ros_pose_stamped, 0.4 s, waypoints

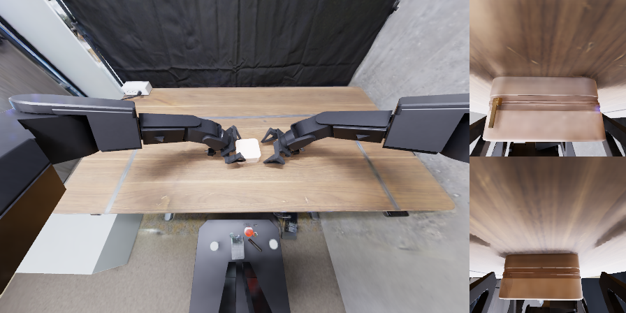R 514 -101 37, 1 66 -75, -100 2 0, 100. L 520 0 42, 8 -67 -74, 99 12 -1, 99. Base. Camera 220 26 507, 50 0 -87, 0 -100 0
right_pose: {position: {x: 0.5143, y: -0.1006, z: 0.0372}, orientation: {x: -0.656, y: 0.666, z: 0.248, w: 0.254}}
right_gripper: {position: 0.1000}
left_pose: {position: {x: 0.5197, y: 0.0000, z: 0.0420}, orientation: {x: 0.618, y: 0.698, z: -0.242, w: 0.269}}
left_gripper: {position: 0.0994}
base: {forward: 0.0000, left: 0.0000, turn_left: 0.000}

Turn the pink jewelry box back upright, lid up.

right_pose: {position: {x: 0.5151, y: -0.0993, z: 0.0379}, orientation: {x: -0.652, y: 0.668, z: 0.251, w: 0.257}}
right_gripper: {position: 0.0995}
left_pose: {position: {x: 0.5213, y: -0.0015, z: 0.0414}, orientation: {x: 0.626, y: 0.692, z: -0.242, w: 0.264}}
left_gripper: {position: 0.0904}
